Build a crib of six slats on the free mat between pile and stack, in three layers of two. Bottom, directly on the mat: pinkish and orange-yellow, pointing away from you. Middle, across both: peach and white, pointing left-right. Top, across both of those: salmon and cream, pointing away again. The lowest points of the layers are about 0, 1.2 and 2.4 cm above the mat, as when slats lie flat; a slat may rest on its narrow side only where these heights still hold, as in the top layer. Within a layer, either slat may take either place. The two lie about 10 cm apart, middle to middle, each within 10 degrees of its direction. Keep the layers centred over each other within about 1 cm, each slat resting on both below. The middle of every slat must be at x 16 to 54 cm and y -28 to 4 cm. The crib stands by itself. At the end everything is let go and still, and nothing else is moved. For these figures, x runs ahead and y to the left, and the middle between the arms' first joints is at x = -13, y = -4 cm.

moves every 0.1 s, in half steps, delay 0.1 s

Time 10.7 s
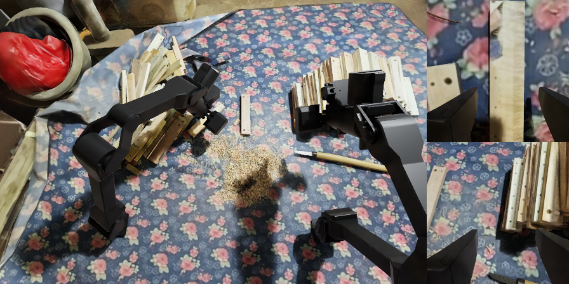C568 R569646335494579561599498513045 L489688352521595522572500431049

hold
hold
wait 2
L503512500500500500496
L503522500
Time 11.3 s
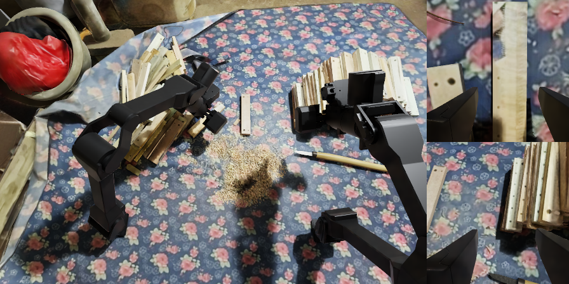C568 R569646335494579561599498513045 L489688352521595522572500430048

L504528499
L506528500500500500505
L503518500500500500460
L500506500500500500460
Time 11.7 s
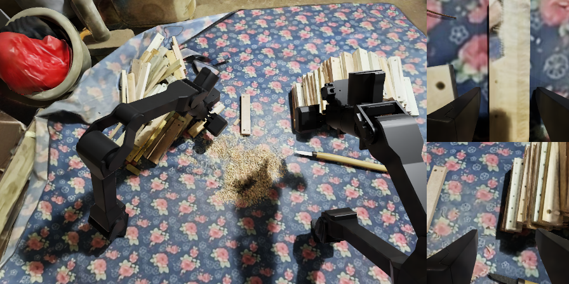C568 R569646335494579561599498513045 L490693352522595522572500430038

L500500500500500500470
L500500500500500500474
L501484501500500500474
L506468503500500500474
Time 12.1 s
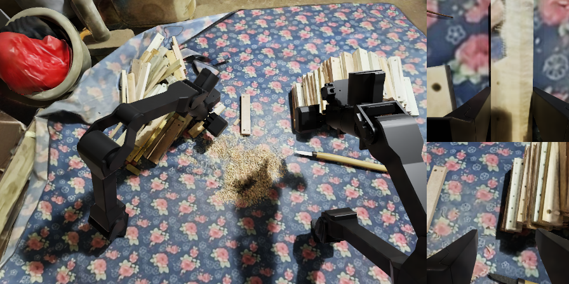C568 R569646335494579561599498513045 L490693352522595522571499430027

L513460507
L517460511
L511476506
L504492501
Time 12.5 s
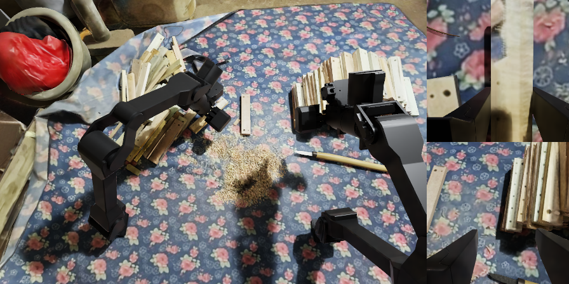C568 R569646335494579561599498513045 L493687353522595521571499430027

hold
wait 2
L506502506500482500490
L511504508500464500490
L519506513499444499490
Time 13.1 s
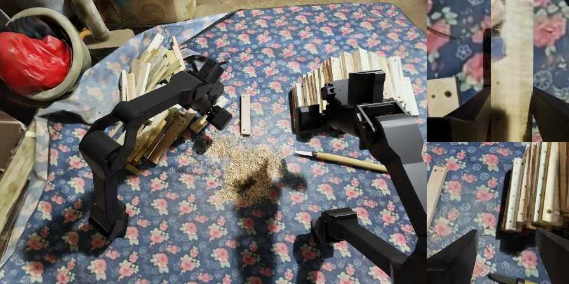C568 R569646335494579561599498513045 L493687354520595523576500436027

L521506515499434499490
L520506517497430497490
L523506514497430497490
L517518511499448499490
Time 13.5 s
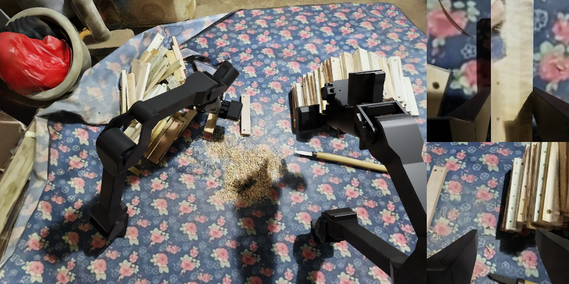C568 R569646335494579561599498513045 L498688356507596529597500475027

L511532508499466499490
L507530504500488500490
L503520503
L501508499500500500519
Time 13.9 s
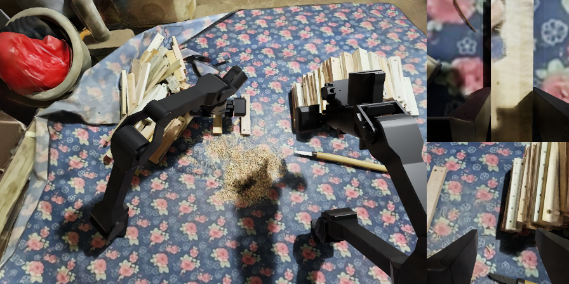C568 R569646335494579561599498513045 L500693358501596529600500496027

L501504499500500500519
L501502499500500500518
hold
hold
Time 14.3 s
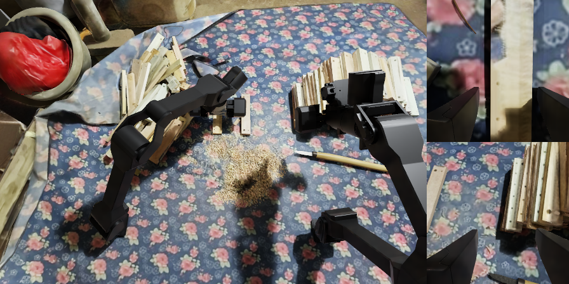C568 R569646335494579561599498513045 L500694358501595530600500496045

hold
hold
L499490499
L500478494
L489460494500510500500
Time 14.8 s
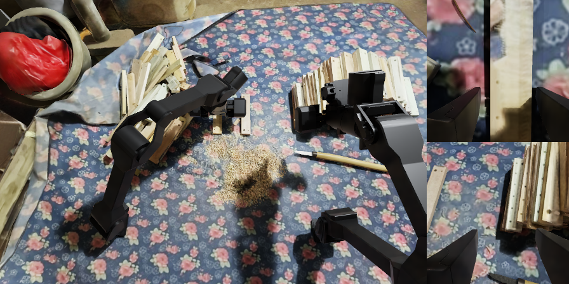C568 R569646335493579561599498513045 L499693357500596529600501496044

L477450495501520499500
L445460499503540500500
L419474505503556503500
L412482507503562503500
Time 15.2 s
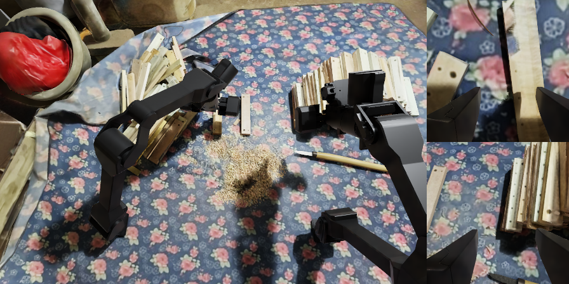C568 R569646335494579561599498513045 L492685357506596529597500477044

L419482505504560501500
L443486501503542500500
L463490500503526500500
L486496500500512500500
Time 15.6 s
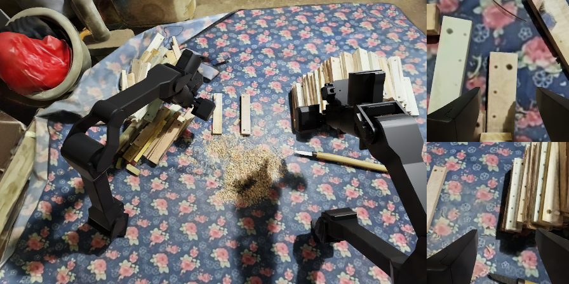C568 R569646335494579561599498513045 L478682358517595526584500445044

L496498499
hold
hold
hold
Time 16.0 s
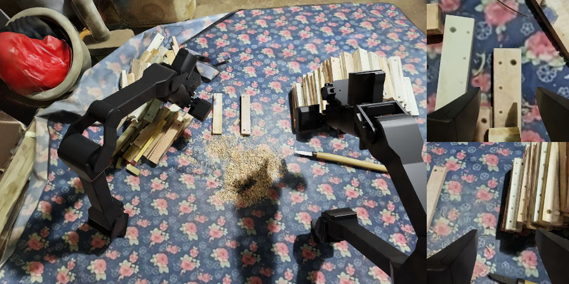C568 R569646335494579561599498513045 L476682358518595525581500442044

hold
L500496503
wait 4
L501514501
L503528503
L506544506
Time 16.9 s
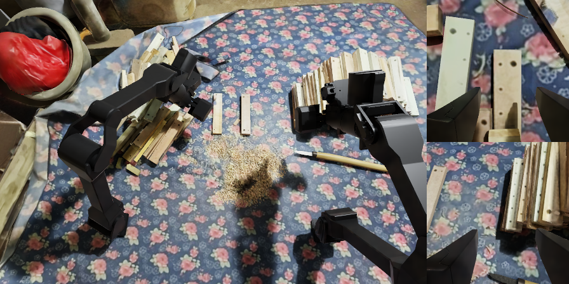C568 R569646335494579561599498513045 L476683358518595525581500442044

L507552507
L506546506
L503538506
L501520501501500501460
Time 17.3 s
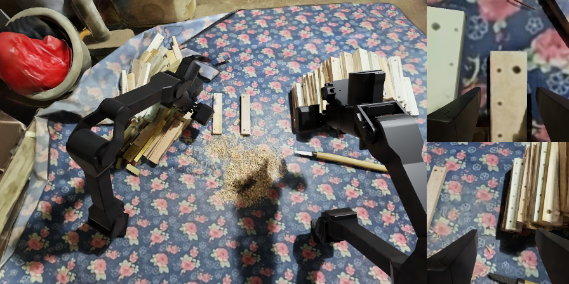C568 R569646335493579561599498513045 L478692359518595525581500442044

L500506500501500501460
L500500500500500500470
L500500500500498500475
L508498494500498500475
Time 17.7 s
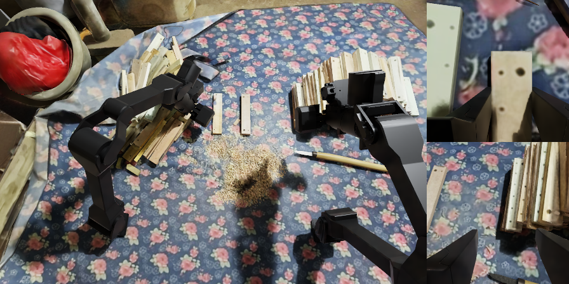C568 R569646335494579561599498513045 L478694359518595525581500442026

L518496487501500499475
L517478489515500490490
L510464493525500483490
L510466507522500483490
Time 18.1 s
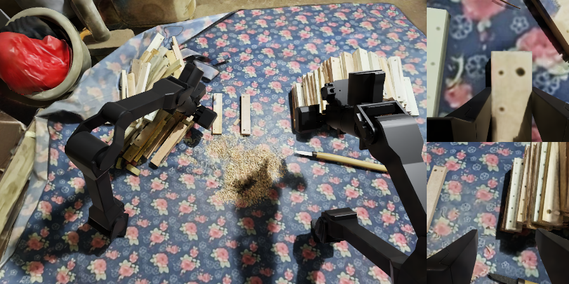C568 R569646335494579561599498513045 L481691357522593531581500442026

L514474517517502489490
L527488532507504496490
L537498545
L543500553497504503490
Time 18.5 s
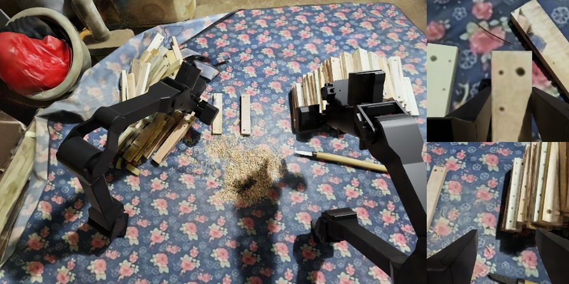C568 R569646335494579561599498513045 L484687363528587540581501441026

L543502553496504504490
L544496552493508504490
L546492548492510506490
L536488532490510507490
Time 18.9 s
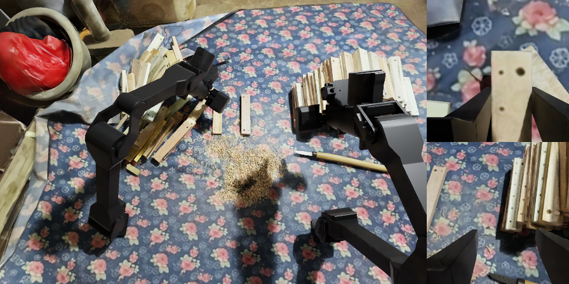C568 R569646335494579561599498513045 L493687373527590535578500438026

L523488520490508510490
L513492507493504507490
L504498501
hold
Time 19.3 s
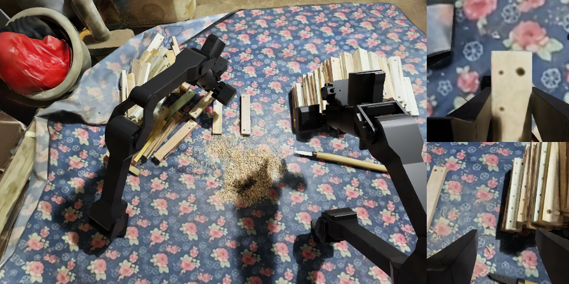C568 R569646335494579561599498513045 L498685376525593528575500434026

hold
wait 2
L508502491500508500490
L515500481500516500490
L534500460497534503490
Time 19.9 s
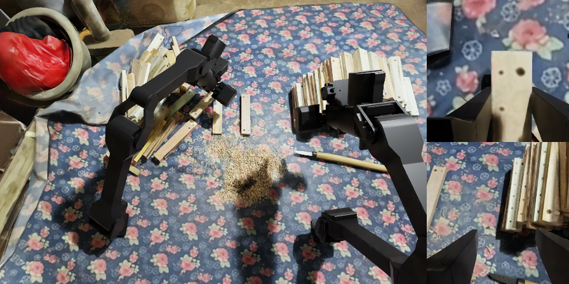C568 R569646335494579561599498513045 L498686376525593528574500432026

L549498442497548503490
L561498426497560506490
L567498417499566507490
L568496416499568507490
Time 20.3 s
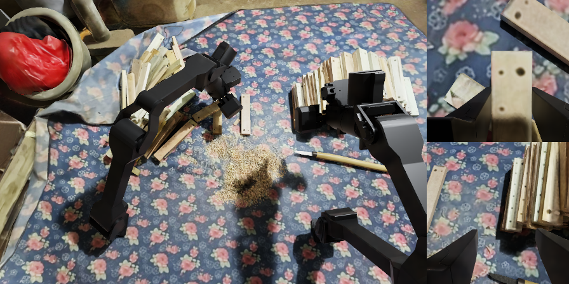C568 R569646335494579561599498513045 L508685364530594516547500412026

L570500414499570507490
L559500429500558506490
L547500440501548504490
L528514466500528503490
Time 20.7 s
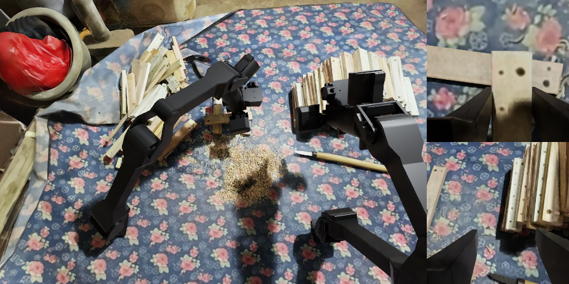C568 R569646335494579561599498513045 L521685349531595501504500400026

L515528484501514501490
L504530496
L500522500
L500508500500502500520
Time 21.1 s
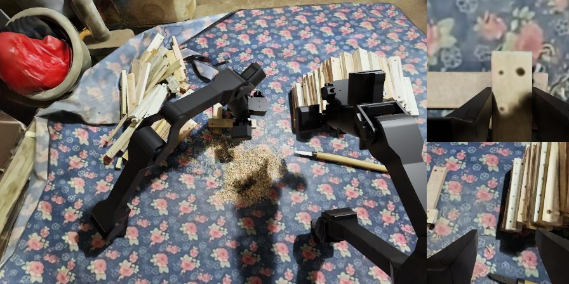C568 R569646335493579561599498513045 L524690346530595498495500400026

L500502500500500500520
L500500500500500500519
hold
hold
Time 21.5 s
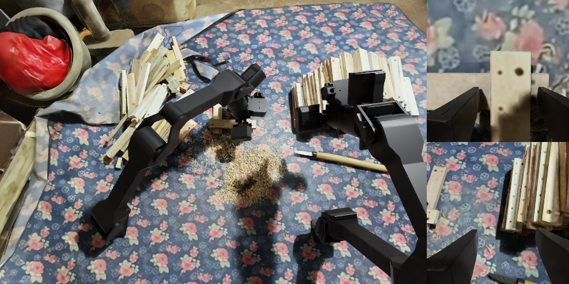C568 R569646335493579561599498513045 L524690345530595498494500400045

hold
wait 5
L497486500
L494472500
L473460507501490499500
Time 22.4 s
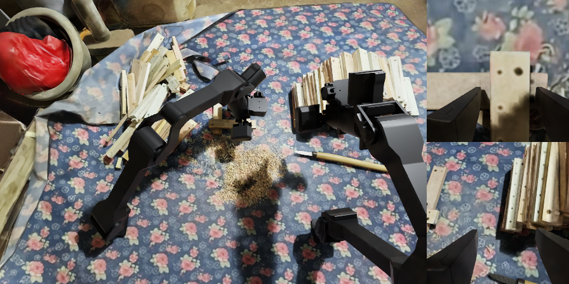C568 R569646335493579561599498513045 L524689345530595498494500400044

L456452513504482499500
L420464531504464499500
L394474545508450497500
L375482556510440498500
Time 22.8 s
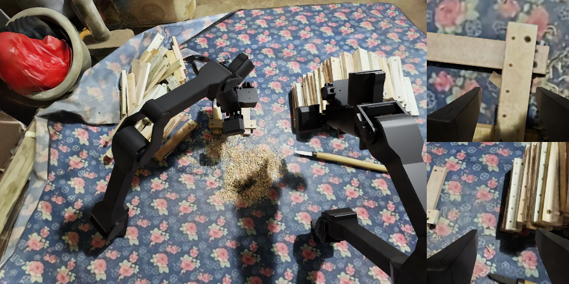C568 R569646335493579561599498513045 L513681349531595506511502401044

L370478555511436500500
L368476555511436500500
L368476555511438500500
L382478549510444501500
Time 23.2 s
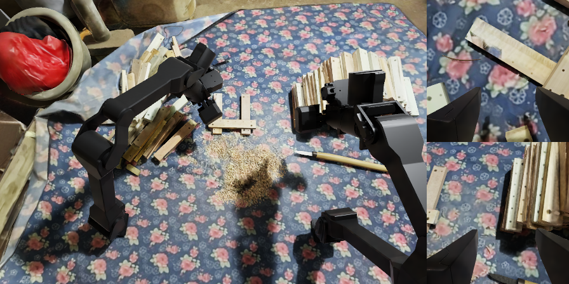C568 R569646335493579561599498513045 L487676360524594526552510415044

L394482542509450503500
L430486529506466503500
L456490519503478503500
L482496507500492500500
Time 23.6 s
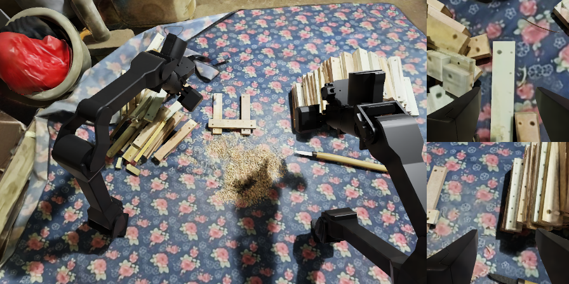C568 R569646335493579561599498513045 L469673368512592536575516435044

L492498503
hold
hold
hold
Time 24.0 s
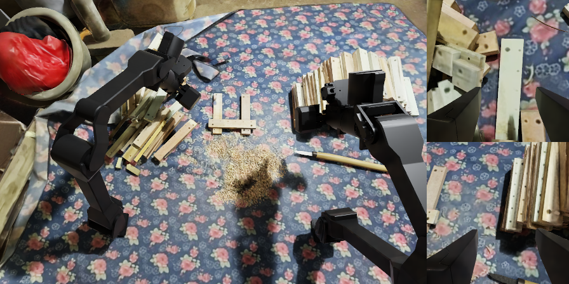C568 R569646335493579561599498513045 L467672368511592537576515437044

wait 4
L497510497
L496524496
L494546489
L491562486
L491558489
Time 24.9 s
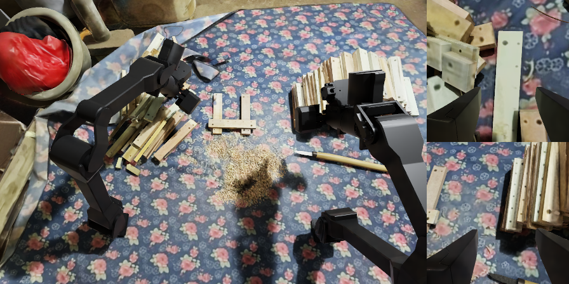C568 R569646335493579561599498513045 L466678366511592537576516437044

L494544494
L499532501
L500530503
L500528506
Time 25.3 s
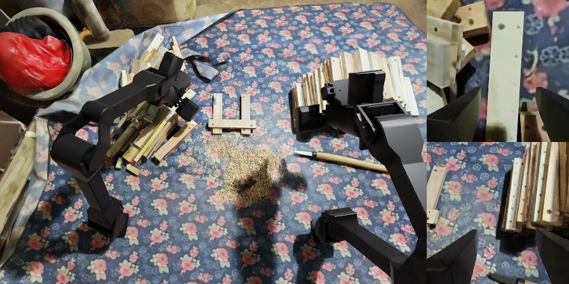C568 R569646335493579561599498513045 L465687365512592537576516437044

L503528506
L501526504
L501522504
L496514507499500501460
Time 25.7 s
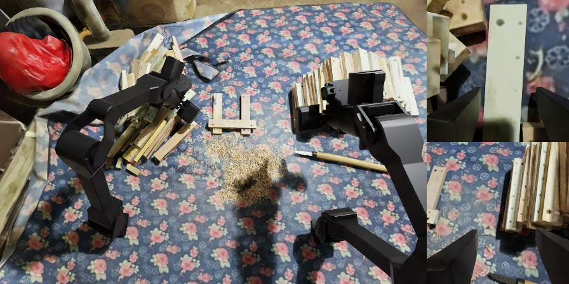C568 R569646335494579561599498513045 L465692366512592537576516437044

L490504510499500501460
L493500507500500500470
L497502503500500500473
L503492503500502500473
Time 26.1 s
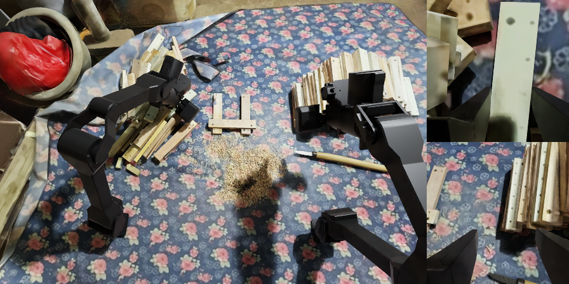C568 R569646335493579561599498513045 L465693368512592536576515437028

L507482504501502499473
L521476513503506497490
L531474517503510500490
L550476521503518500490
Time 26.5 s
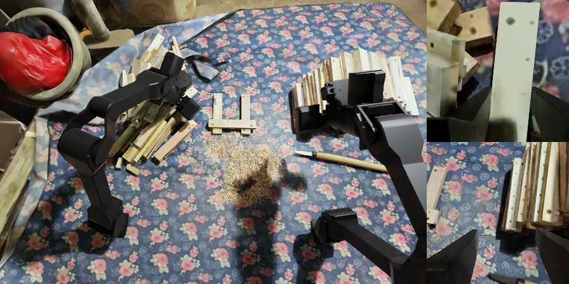C568 R569646335493579561599498513045 L467689370513592537574516435028

L560480522500522500490
L548482516500520500490
L528480508500514500490
L511490503
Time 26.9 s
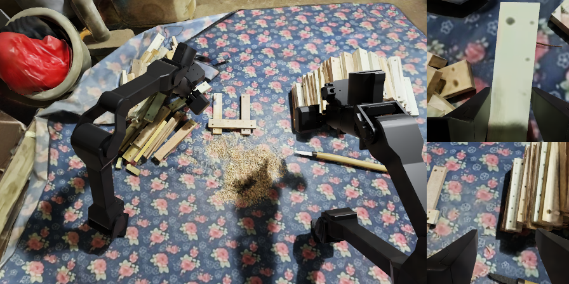C568 R569646335493579561599498513045 L477685373518592535565516426028

L503496500
hold
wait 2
L513502498500506500490
L528500497500512500490
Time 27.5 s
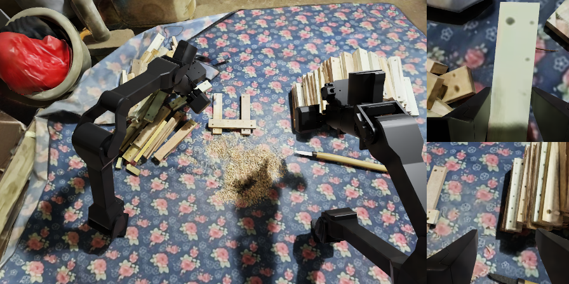C568 R569646335493579561599498513045 L478685373519592535563516424028

L562498494500530500490
L589496492501544501490
L614496489500556503490
L631492486500564503490
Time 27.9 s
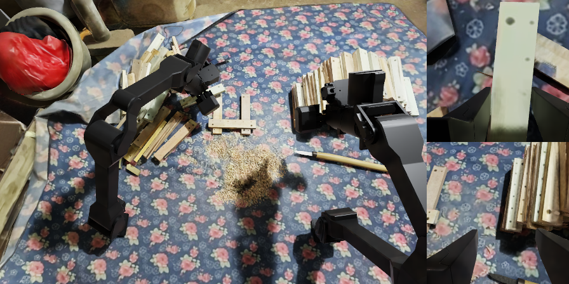C568 R569646335493579561599498513045 L491685373526592530544516412028

L616494487501558501490
L595496489501548501490
L558514495500528500490
L533524498500514500490
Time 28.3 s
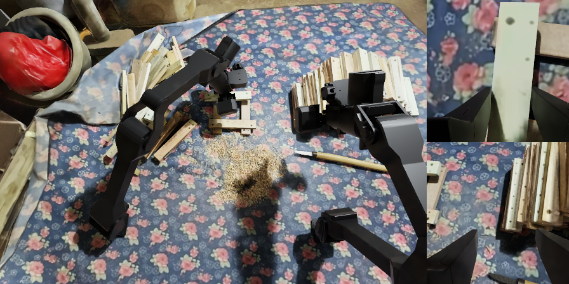C568 R569646335493579561599498513045 L512684371535592518509516402028

L510532501
L503522500
L499508501501500499518
L500504500500500500518
